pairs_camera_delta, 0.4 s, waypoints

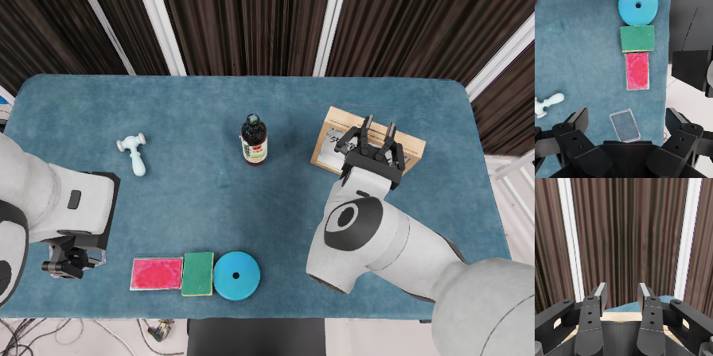R 223 -100 649, 40 -81 42, 92 38 -13, 35. L -272 87 521, -4 36 93, -3 93 -36, 85. Camera 837, 1 -37 -93

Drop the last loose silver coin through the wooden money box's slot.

R: position x=-4 y=+19 z=-27 rotation rx=-1.8 ry=+0.4 rz=+0.7 grip=+1
